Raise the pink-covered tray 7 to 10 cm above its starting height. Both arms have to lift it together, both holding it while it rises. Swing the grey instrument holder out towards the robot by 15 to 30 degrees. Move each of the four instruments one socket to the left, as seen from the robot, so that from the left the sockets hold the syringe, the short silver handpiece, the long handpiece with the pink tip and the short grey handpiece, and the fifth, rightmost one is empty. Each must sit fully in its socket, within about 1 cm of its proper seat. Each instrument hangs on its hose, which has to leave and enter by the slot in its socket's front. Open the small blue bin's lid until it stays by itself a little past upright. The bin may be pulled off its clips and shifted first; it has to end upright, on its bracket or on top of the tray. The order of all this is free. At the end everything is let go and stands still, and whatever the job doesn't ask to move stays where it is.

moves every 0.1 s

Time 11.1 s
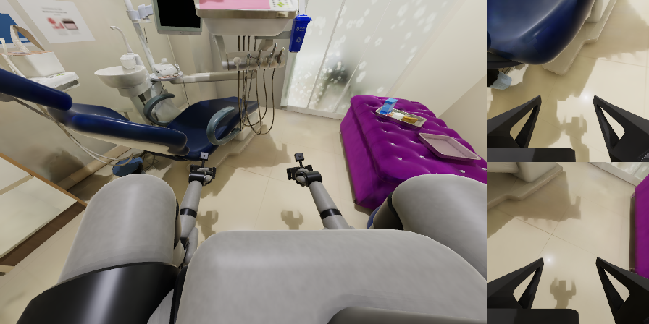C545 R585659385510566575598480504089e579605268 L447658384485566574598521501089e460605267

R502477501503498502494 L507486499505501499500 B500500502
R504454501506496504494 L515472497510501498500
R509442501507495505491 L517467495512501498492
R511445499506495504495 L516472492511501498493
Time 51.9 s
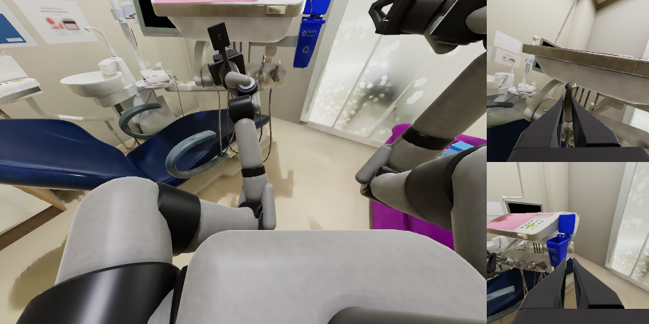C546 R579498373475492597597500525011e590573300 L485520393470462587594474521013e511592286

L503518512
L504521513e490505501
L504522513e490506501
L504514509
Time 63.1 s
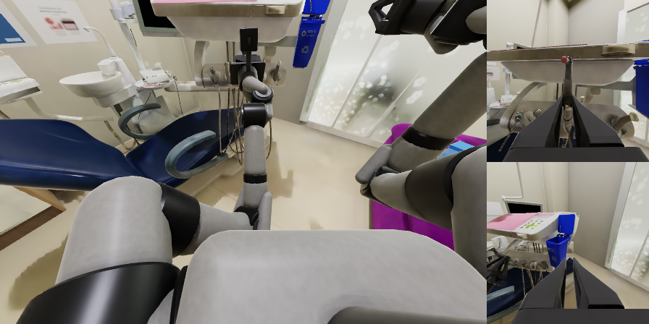C546 R579498373475492597597500525011e590573300 L504521393490458590600497509017e507595284

L502513510
L500515510
L501516511e493502502
L500518512e492502503
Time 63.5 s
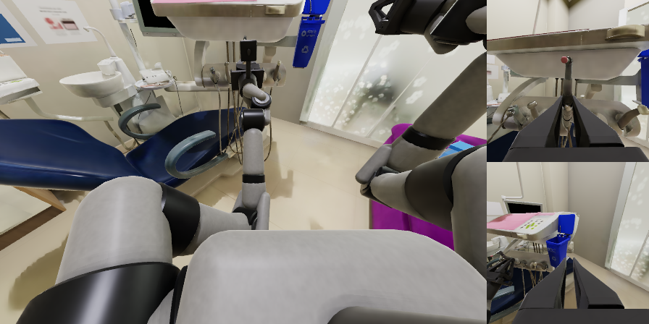C546 R579498373475492597597500525011e590573300 L505527398490458590600496509017e506596284

L501511508
L501506505
L500505506
L500508508
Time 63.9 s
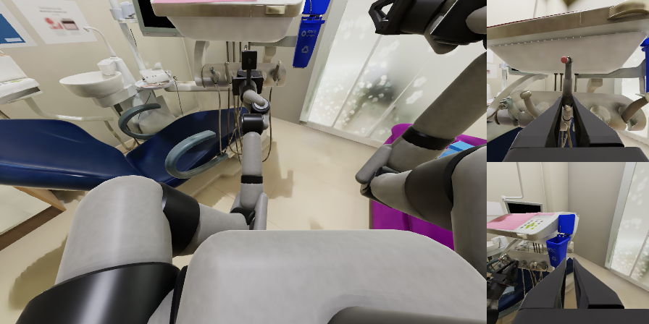C546 R579498373475492597597500525011e590573300 L505532401491458590600498509017e505597284

L500504505
L500501503
L500501503
L500503504
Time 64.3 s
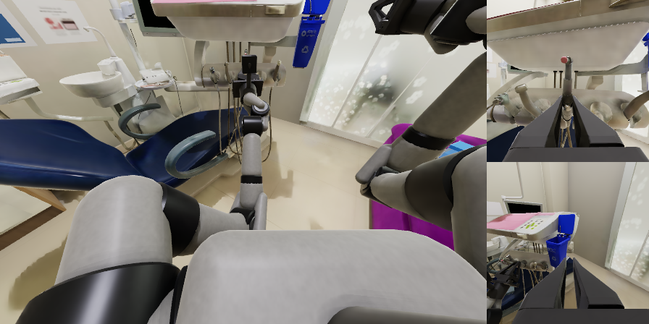C546 R579498373475492597597500525011e590573300 L505534402491458590600498509017e505597284

L500502504
L500501504
L499502504
L500501502
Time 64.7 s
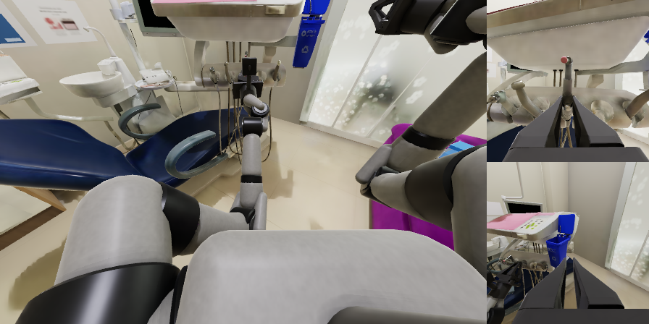C546 R579498373475492597597500525011e590573300 L505535403491458590600498509017e505597285

hold
hold
hold
L500500501500499499517
L500500501499499499517
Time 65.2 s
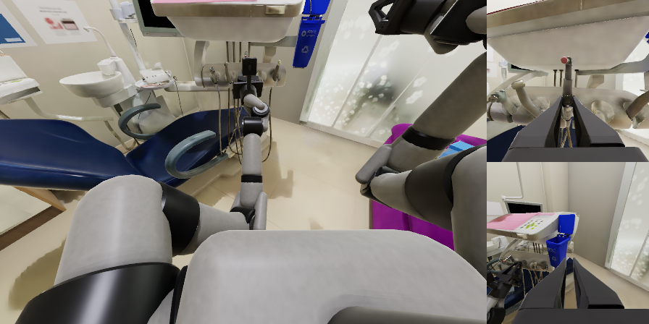C546 R579498373475492597597500525011e590573300 L505535403490458590599497510024e505596285

L500500501500500500514
hold
hold
hold
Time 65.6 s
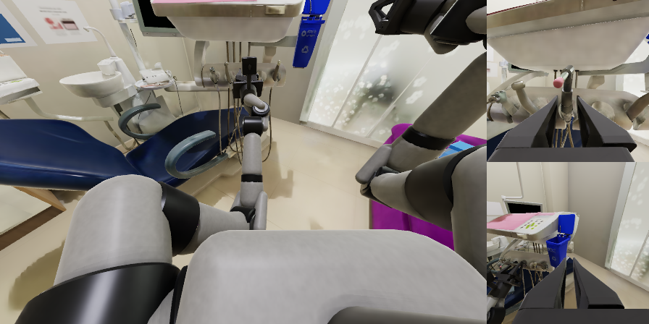C546 R579498373475492597597500525011e590573300 L505535403490458590599497510031e505597285

hold
L501507489
L503513477
L508517474
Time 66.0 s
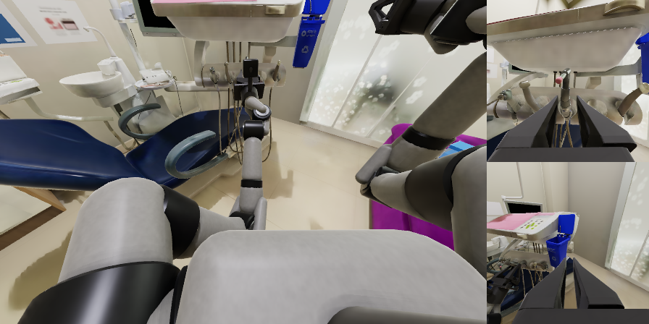C546 R579498373475492597597500525011e590573300 L506535399490456589600496509031e504599282

L510521480
L521514488502501500500
L530506494505503499500e511499493
L528504499503503500500e513496496
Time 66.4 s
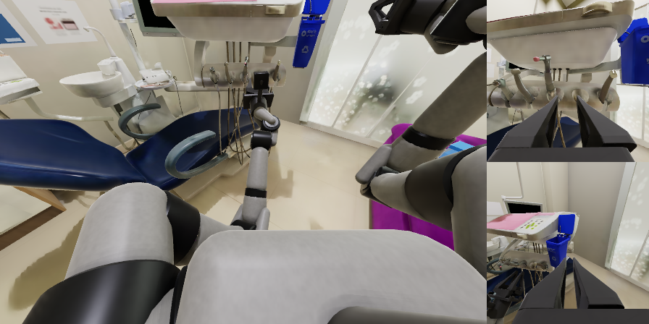C546 R579498373475492597597500525011e590573300 L516541394493454588600496506031e505601277

L527503501503503499500
L530499501505503499500
L531502501503503500500
L526495500504502500500
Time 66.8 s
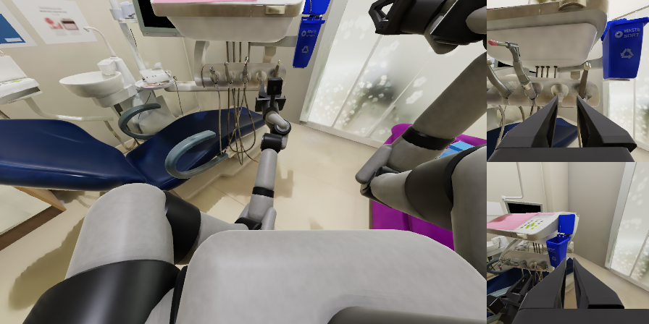C546 R579498373475492597597500525011e590573300 L527543395496450587600495501031e508599279

L521492501505501500500
L520494502504502500500e510491505
L515495502503501500500e510493503
L508497501
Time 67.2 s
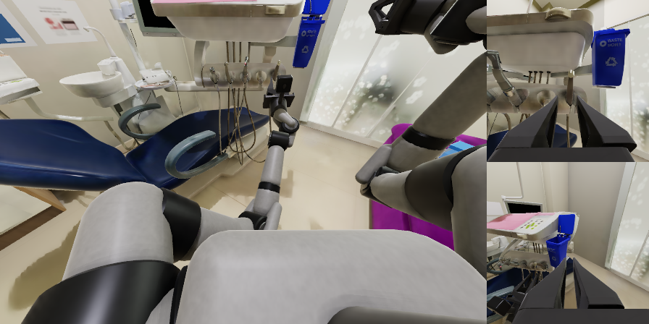C546 R579498373475492597597500525011e590573300 L534540396497446584600494499031e510596281

L505496509
L502490516
L501489511
L502489501
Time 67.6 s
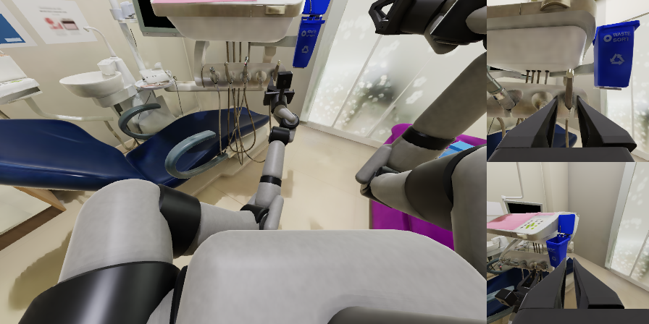C546 R579498373475492597597500525011e590573300 L535539400497447585600494500031e512593285

L501497499
L502499499
L502498498
L502499499
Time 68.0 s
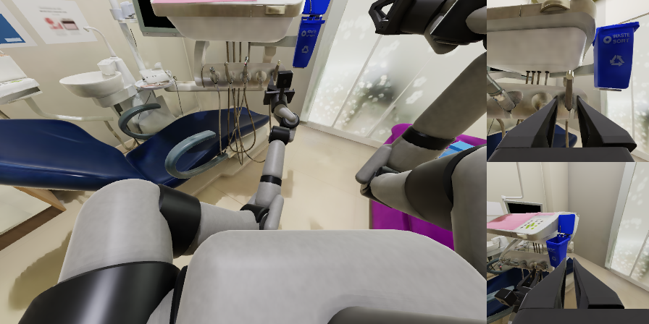C546 R579498373475492597597500525011e590573300 L535538400497446584600494500031e512593285

hold
hold
hold
L500496504
L500491509
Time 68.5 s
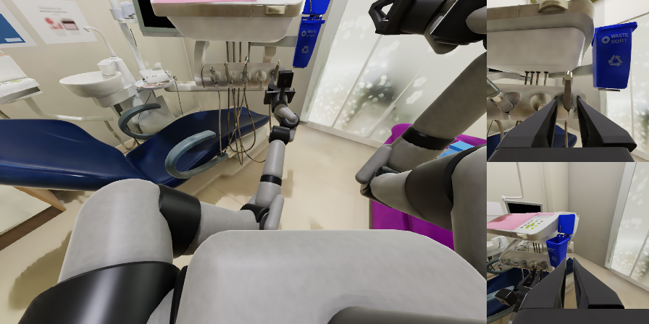C546 R579498373475492597597500525011e590573300 L535538401498446584600495499031e512592285

L500487512
L499486511
L500491507501501500469e495494510
L500497503500501500469e494499506
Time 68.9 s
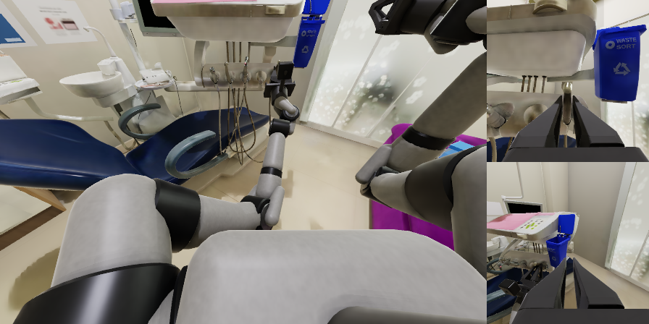C546 R579498373475492597597500525011e590573300 L535533404498445584600495499018e512589289

L500501501500500500483
L499503501499499499489
L499502501499499499489
L499502501499500499489
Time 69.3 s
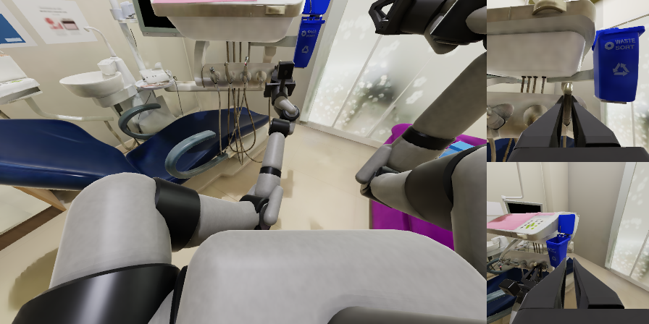C546 R579498373475492597597500525011e590573300 L535533404499445583600495498013e511589289

L499502501
hold
hold
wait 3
L499494497499500500490
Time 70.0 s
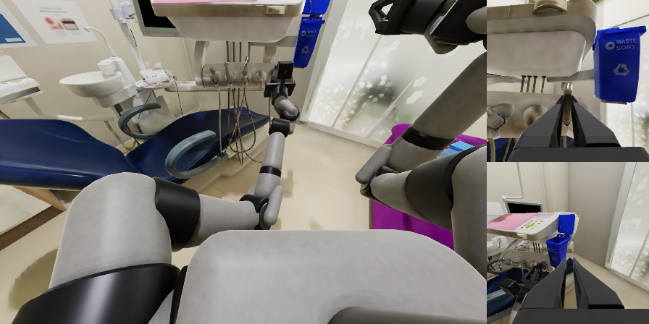C546 R579498373475492597597500525011e590573300 L535533405499446584600495498013e512589289

L499487494497500499490
L498479488496500499490
L498474485496500499490
L498469482e497501500
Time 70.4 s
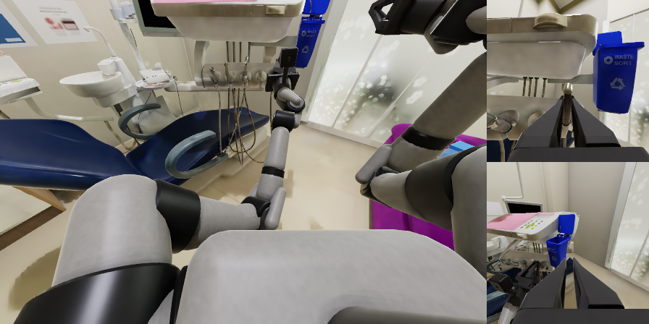C546 R579498373475492597597500525011e590573300 L535526401498453588600494499013e512589288

L498469481e496501501
L499469478
L500470477
L499479475
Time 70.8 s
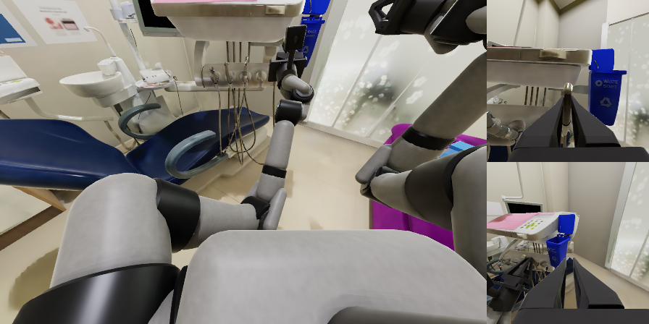C546 R579498373475492597597500525011e590573300 L535518394498453588600493498013e512589288

L498487474
L498494475
L497500479
L495500485
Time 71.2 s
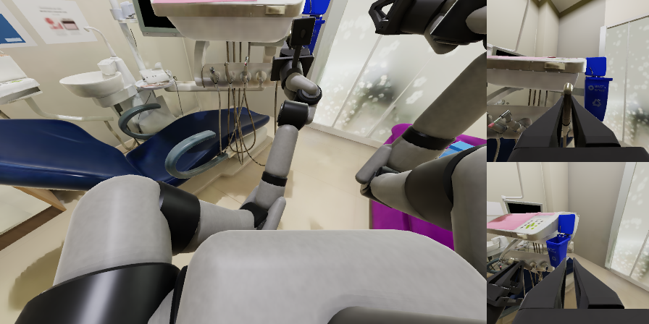C546 R579498373475492597597500525011e590573300 L535514384499452588600493498013e510593284

L493499489
L483499493e503507489
L478498494e503507489
L481499498
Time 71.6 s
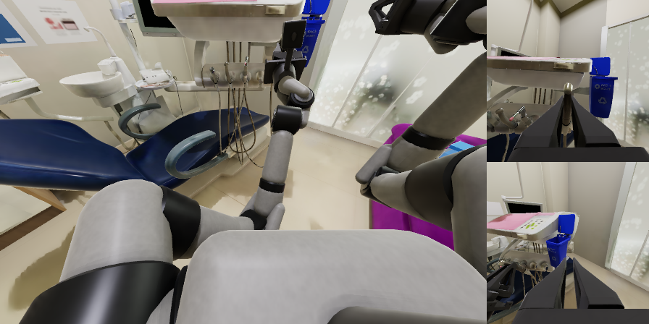C546 R579498373475492597597500525011e590573300 L529515381498452588600493499013e510595281

L486498498
L486498499
L485498499
L488499499
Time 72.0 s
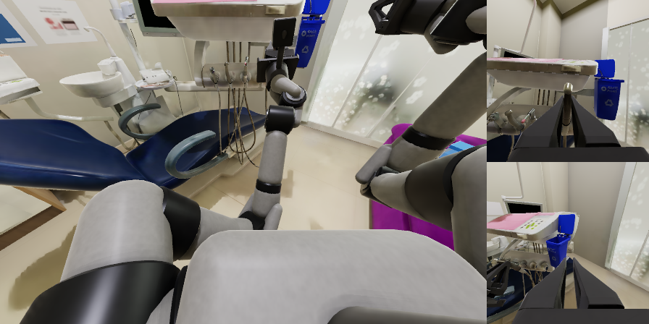C546 R579498373475492597597500525011e590573300 L525514381498452588600493499013e510596280

L490500499
L492499499
L493499500
L492499500
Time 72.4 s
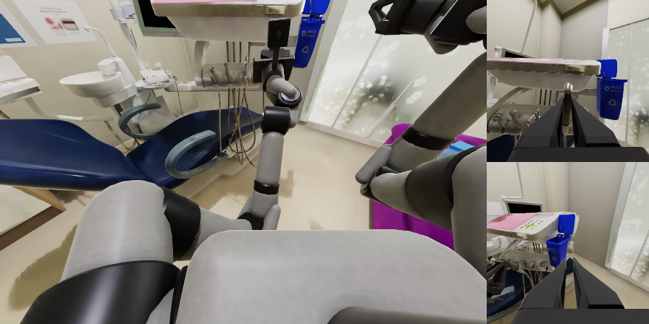C546 R579498373475492597597500525011e590573300 L522515381498452588600493499013e509597280

L490499501
L494499500
L497498499
L498498499
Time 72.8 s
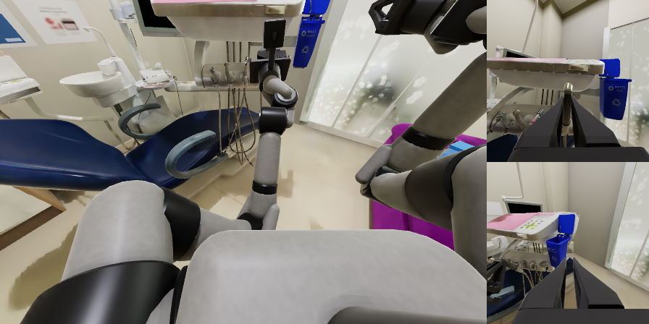C546 R579498373475492597597500525011e590573300 L520515381498452588600493499013e509597280

L498498499
L499498499
L499498499
L499499499
L499499500
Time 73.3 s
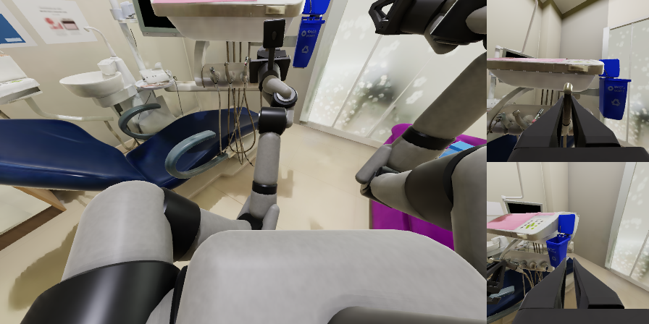C546 R579498373475492597597500525011e590573300 L520515381498452588600493498013e509597280

hold
hold
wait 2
L498500509
L497500518
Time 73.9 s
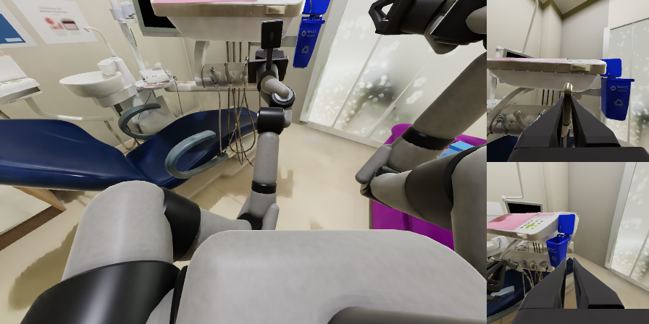C546 R579498373475492597597500525011e590573300 L518516384497452588600494500013e509597280

L500502523
L504496520
L504498517
L503503515e492497511
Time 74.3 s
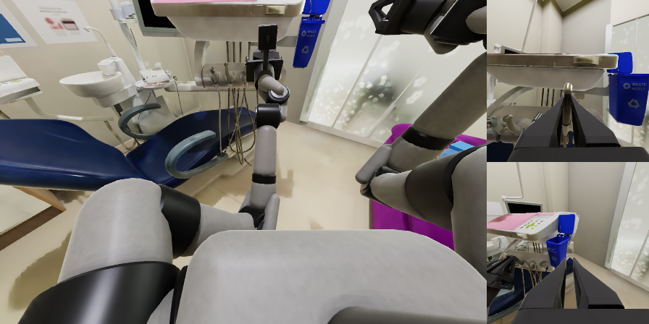C546 R579498373475492597597500525011e590573300 L518517392497452588600494500013e510594284

L504509513e489500508
L503512511
L504515510
L501514510
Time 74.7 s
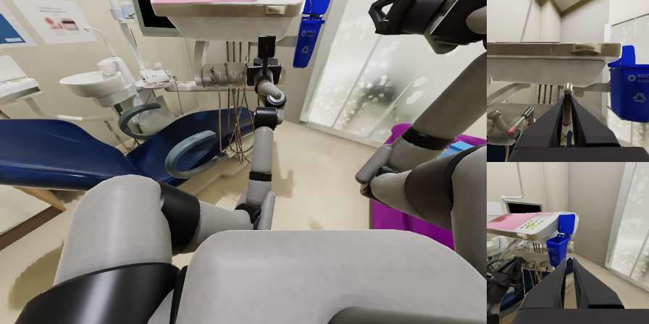C546 R579498373475492597597500525011e590573300 L519522396499451587600494498013e508594285

L500515511
L500518512
L500512508
L499510507e494501503
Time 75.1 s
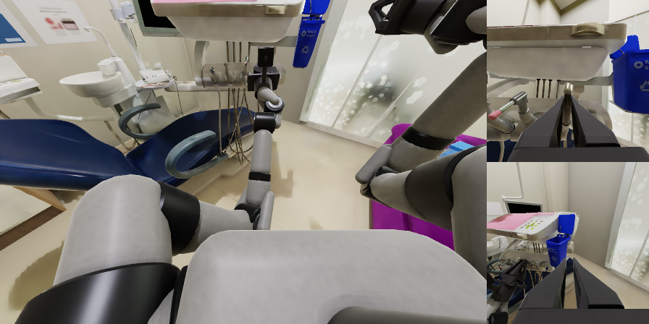C546 R579498373475492597597500525011e590573300 L520527400499452588600494498013e507594286

L499510507e494501504
L500511508
L501507505
L500504504
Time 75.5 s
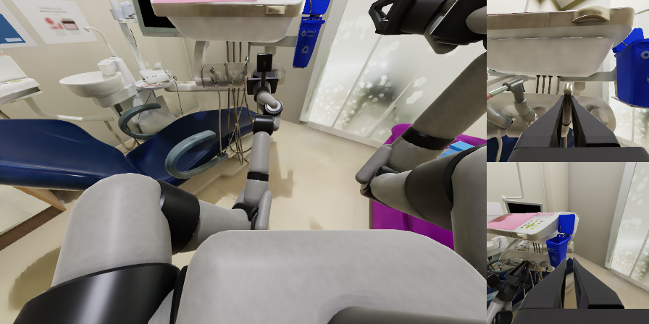C546 R579498373475492597597500525011e590573300 L519531402499452588600494498013e506595286

L500503504
L501506505
L500504503
L500503503
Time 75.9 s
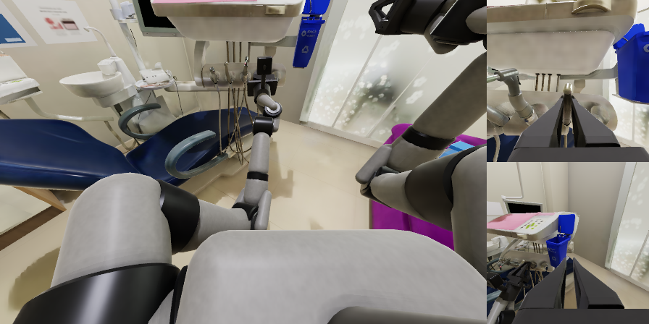C546 R579498373475492597597500525011e590573300 L520533404499452588600495498013e506594287

L500503503
L500503503
L499503502
L499504502
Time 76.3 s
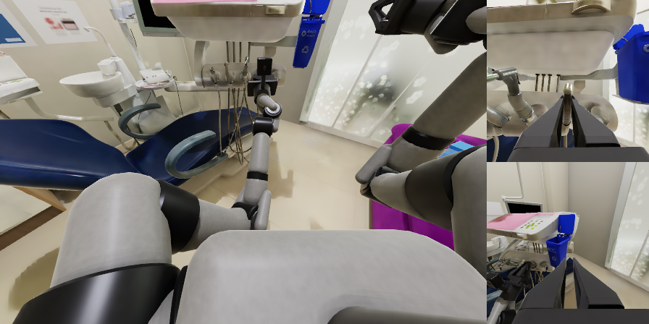C546 R579498373475492597597500525011e590573300 L520533404499451587600495498013e506594287

L499503502
L499503502
L499503502
L500503502
L500503501
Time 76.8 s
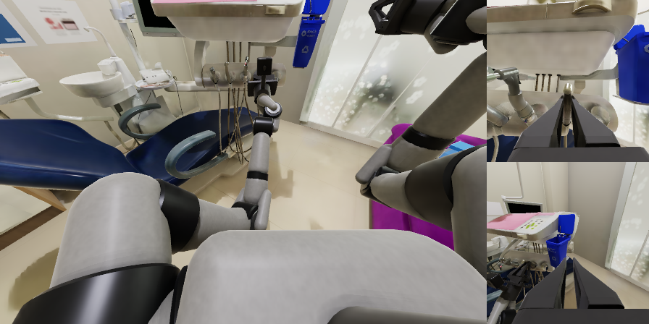C546 R579498373475492597597500525011e590573300 L520533404498451587600494499013e506594287

L499502501
L499502501
L499502501
L499502501
L500502501
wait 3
L499500500500500500519
L499500500500500500519
L500500500500500500516
